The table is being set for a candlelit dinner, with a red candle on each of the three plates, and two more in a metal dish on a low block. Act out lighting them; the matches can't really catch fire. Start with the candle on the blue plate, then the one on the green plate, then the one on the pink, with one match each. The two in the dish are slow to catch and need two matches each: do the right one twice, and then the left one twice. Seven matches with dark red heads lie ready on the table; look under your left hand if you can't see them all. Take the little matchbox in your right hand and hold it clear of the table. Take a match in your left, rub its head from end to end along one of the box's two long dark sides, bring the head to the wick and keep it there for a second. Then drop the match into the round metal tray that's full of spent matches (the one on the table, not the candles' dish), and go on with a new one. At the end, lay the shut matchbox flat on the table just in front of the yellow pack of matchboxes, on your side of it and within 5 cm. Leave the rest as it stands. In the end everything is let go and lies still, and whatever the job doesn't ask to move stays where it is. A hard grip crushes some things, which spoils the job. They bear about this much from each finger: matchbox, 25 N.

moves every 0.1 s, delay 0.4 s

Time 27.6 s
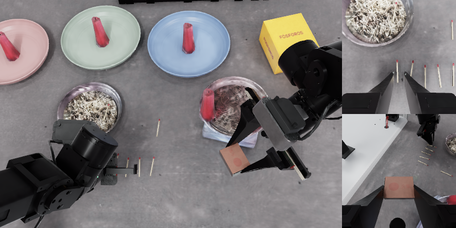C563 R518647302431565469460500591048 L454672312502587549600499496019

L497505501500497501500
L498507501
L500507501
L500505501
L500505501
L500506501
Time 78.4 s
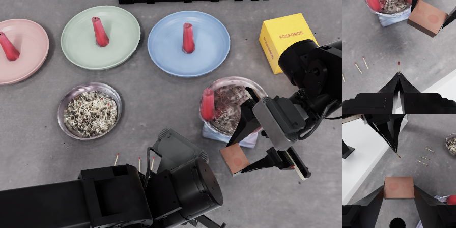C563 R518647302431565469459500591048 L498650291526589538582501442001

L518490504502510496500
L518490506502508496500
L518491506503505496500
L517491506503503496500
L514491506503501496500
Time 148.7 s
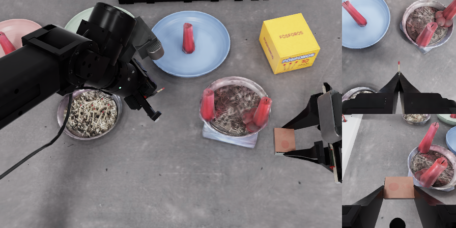C563 R542652313425566509512500599048 L481646337541588526556498417001

R518506538500522500500 L467511507
R517506538500522500500 L468513507
R518506539501522501500 L470515506
R518507538501522501500 L471514505
R517507535501522500500 L476512504
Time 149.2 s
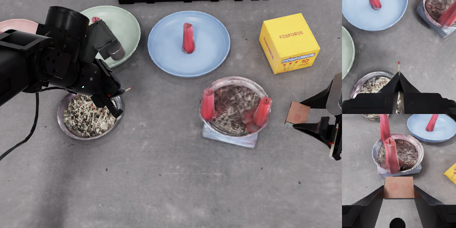C563 R551656328431565532543500590048 L465652341541587526556499417001

R515506532501522500500 L479511503
R513505527501522500500 L484510501
R511504523501522501500 L486509501
R510503520501523501500 L490508500
R509503518502523500500 L492508500
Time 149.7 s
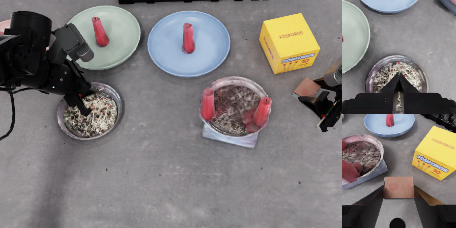C563 R559660344446566553570500571048 L450658345541587527556499417001

R508503515502523500500 L494508499
R508503513502522500500 L495508498
R507503511502519501500 L496508498
R507504510502517501500 L498509498
R505504508502511501500 L499510498
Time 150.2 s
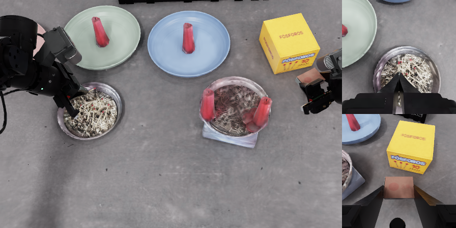C563 R563663352467566567590500544048 L444662347541587527555499417001

R504504506502505500500 L501509497
R502502504502502500500 L501507497
R502503503 L501504497
R502504504 L501502497
R502503504 L501501497
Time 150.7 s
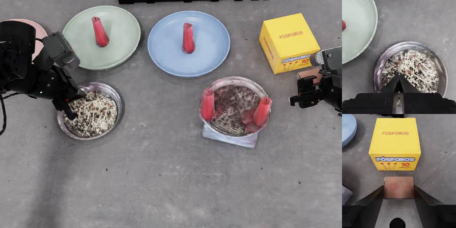C563 R564666355483566573597500523048 L443665347541587527555499417001

R502499504 L501501497
R502497503 L501501497
R502497503 L500501498
R502497503
R502498503
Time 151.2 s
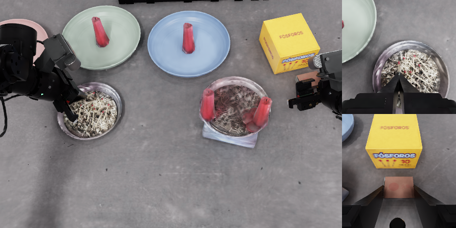C563 R564669355483567573597500523048 L443666347542587527555499416001

R501499502
hold
hold
hold
L500498500500500500530
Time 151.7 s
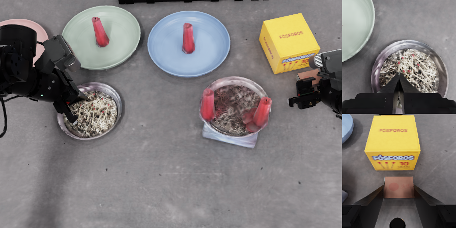C563 R565668356484565574598500522048 L443667347542587526555499416001

L500497500500500500530
R498502503 L500493501500500500521
R497505506 L500489501
R497506508 L500483501
R496504509 L500479500
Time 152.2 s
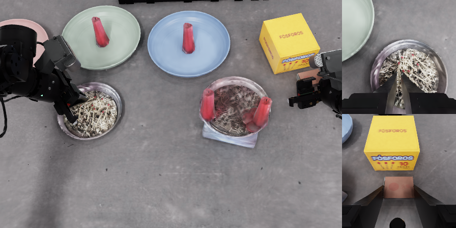C563 R565668356484565574598500522048 L443667346542587525555498416017

R497504508 L499480500
R497505506 L499483499
R498506504 L497485498
R499506504 L496485497
R499505503 L495487497
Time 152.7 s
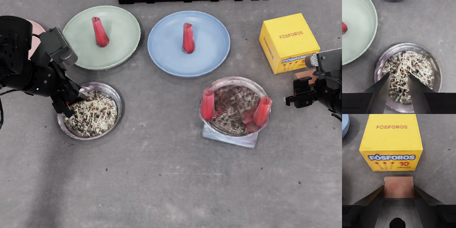C563 R564672358484566574598500521048 L443661347542587525554498416029

R499504502 L495489497
R500504502 L495490498
R500503501 L496491498
R499503499 L496492498
R499503498 L495492498
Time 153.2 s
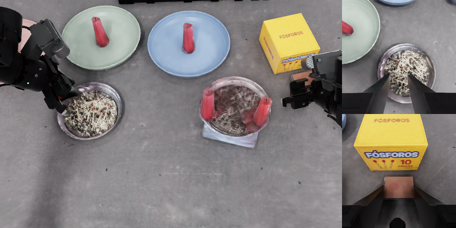C563 R564675359484565574598500521048 L441655346542587525555498416029

R500503498 L496492498
R500503498 L498494499
R499503498 L500496500
R499503498 L500497501
R500503498 L500497501
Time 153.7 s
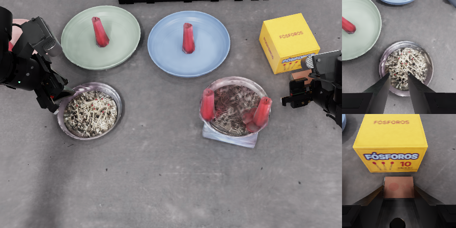C563 R564675360484564575598500521048 L439652344542587525555498416029

R500502498 L500498501
R500502498
R500502499
R500502499
R500502499
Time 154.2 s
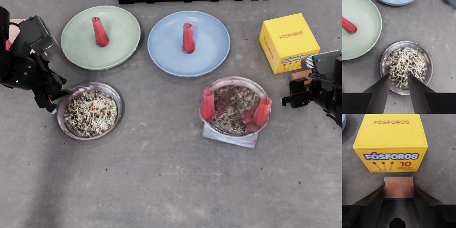C563 R564675360484564575598500521048 L438651344542587525555498416029

R500502499
R500502499499500500515
R500502499499500500515
R500501499500500500510
hold
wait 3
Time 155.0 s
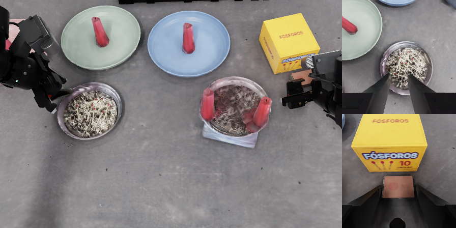C563 R564675360484565575598500521061 L438651344542587525555498416029

R499496499
R499491499
R500482500
R501473504
R501466505504500500500
R501465503504500500500
R502470500503500500500
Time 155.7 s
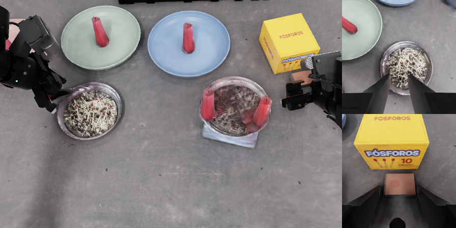C563 R563675358484567573598500521062 L438651344542587525555498416029

R503474499503500500500
R503477498503500500500
R502478497504500501500
R503479496504501501500
R503480496503501500500
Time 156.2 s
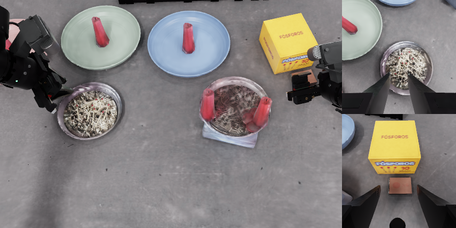C563 R564665356484567572598500521062 L438651344542587525555498416029

R504480497503501500500
R505481496503501500500
R504485499504501500500
R502489503504500500500
R501491505504500500500
